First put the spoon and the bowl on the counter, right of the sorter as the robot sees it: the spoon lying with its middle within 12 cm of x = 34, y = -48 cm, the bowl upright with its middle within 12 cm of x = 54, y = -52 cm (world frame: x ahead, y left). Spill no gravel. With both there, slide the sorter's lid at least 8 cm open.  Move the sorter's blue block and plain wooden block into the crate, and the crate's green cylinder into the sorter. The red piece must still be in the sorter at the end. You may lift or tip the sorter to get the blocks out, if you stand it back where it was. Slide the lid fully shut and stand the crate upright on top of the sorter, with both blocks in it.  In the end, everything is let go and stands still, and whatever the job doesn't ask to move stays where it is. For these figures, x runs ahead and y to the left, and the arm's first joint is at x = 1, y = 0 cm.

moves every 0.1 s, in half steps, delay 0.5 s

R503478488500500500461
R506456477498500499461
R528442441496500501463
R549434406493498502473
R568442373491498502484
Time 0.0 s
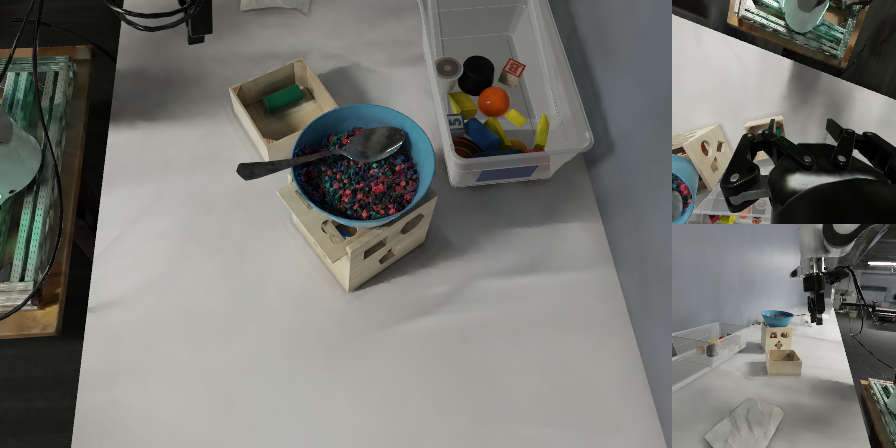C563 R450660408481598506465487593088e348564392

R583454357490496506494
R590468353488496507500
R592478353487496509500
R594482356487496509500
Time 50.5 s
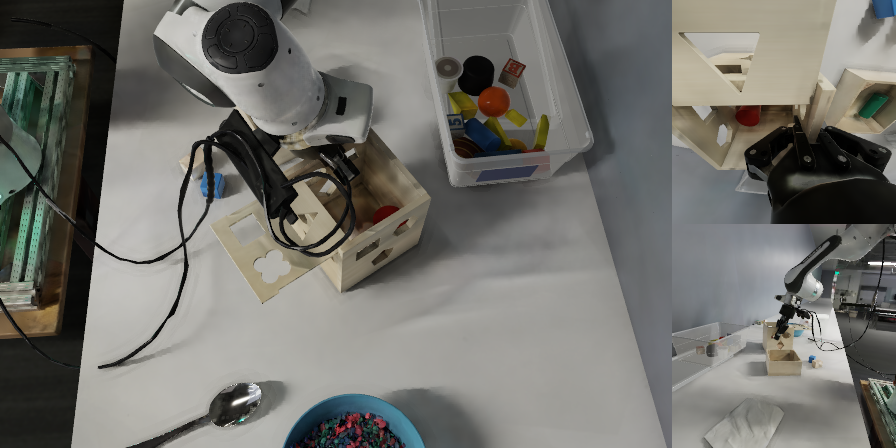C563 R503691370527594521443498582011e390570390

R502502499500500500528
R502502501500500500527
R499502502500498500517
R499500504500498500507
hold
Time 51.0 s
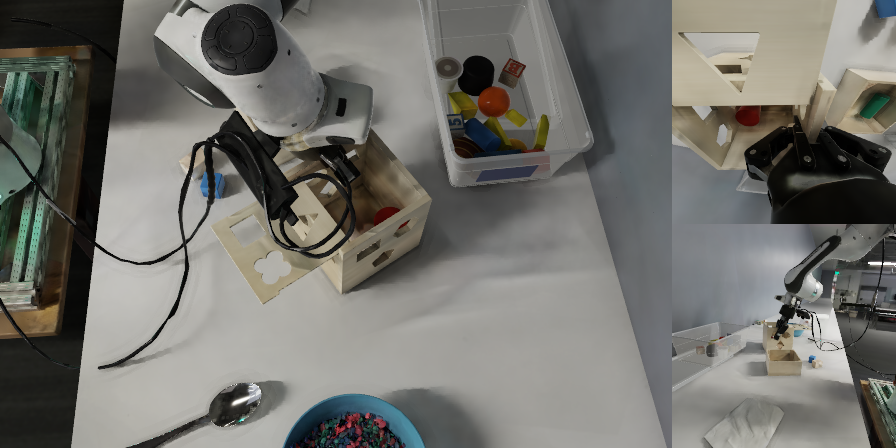C563 R504691369527594521443498582011e390570390

hold
hold
hold
hold
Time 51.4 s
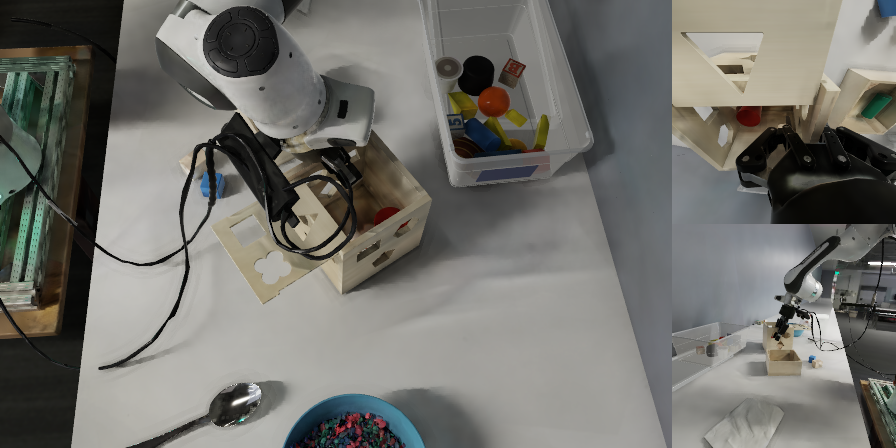C563 R504691369527594521443498582039e390570390

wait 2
R493470502
R487440503
R487404503
R482378503
R476356506500504506500
R470346510501504511500
R456388548504506524500
R446434583505508536500
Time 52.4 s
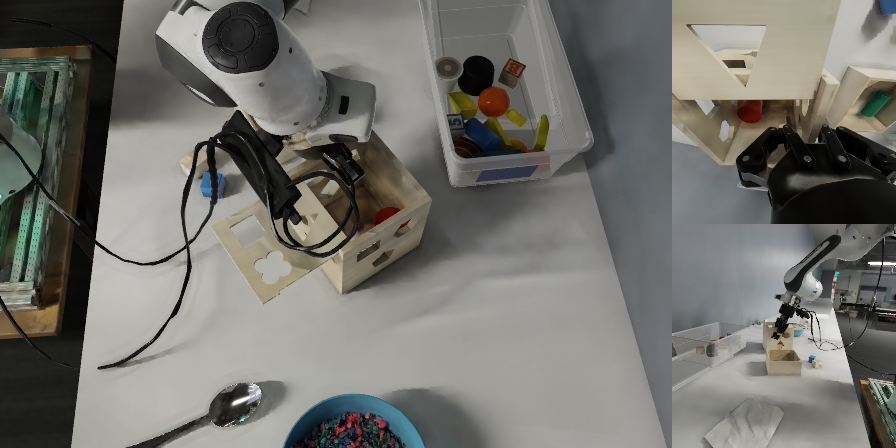C563 R505688369528594521442499582038e389570390

R435510607504510545500
R432566618503510549500
R428602617503510549500
R424620610501510548500
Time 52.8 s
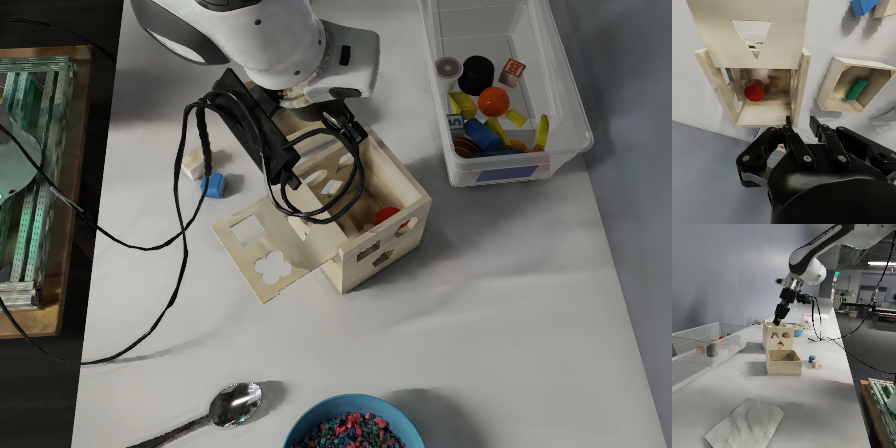C563 R504669372528593523441498581038e380566390

R426616596500510544500
R428606588501510542500
R435582571501510534500
R442564559500510529500
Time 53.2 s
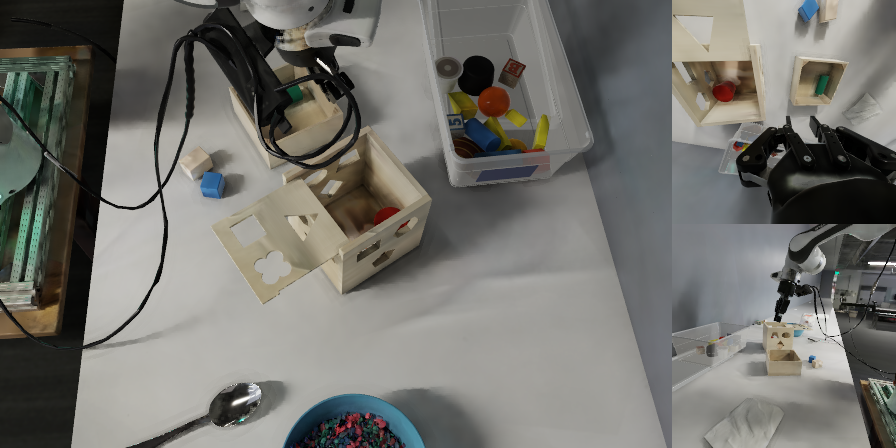C563 R497667388511595528444483581038e377566391

R457538536500510521500
R470518519498510514500
R479506507498508508500
R483500502498508506500
